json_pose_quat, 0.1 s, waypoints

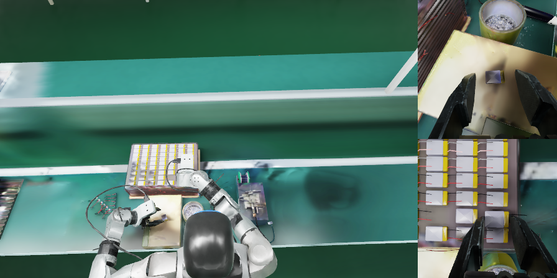R 364 84 116, 49 -1 -87, -1 -100 1, 28. L 212 201 82, 24 -72 -65, -95 -32 1, 43. Camera -99 0 1066, 56 0 -83, -2 -100 -2
{"right": {"position": [0.364, 0.084, 0.116], "rotation": [0.005, 0.967, -0.005, 0.256], "gripper": 0.028}, "left": {"position": [0.212, 0.201, 0.082], "rotation": [0.248, 0.738, -0.529, 0.339], "gripper": 0.043}}

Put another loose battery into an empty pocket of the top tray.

{"right": {"position": [0.366, 0.082, 0.106], "rotation": [0.002, 0.966, -0.004, 0.257], "gripper": 0.017}, "left": {"position": [0.213, 0.202, 0.082], "rotation": [0.249, 0.738, -0.527, 0.340]}}
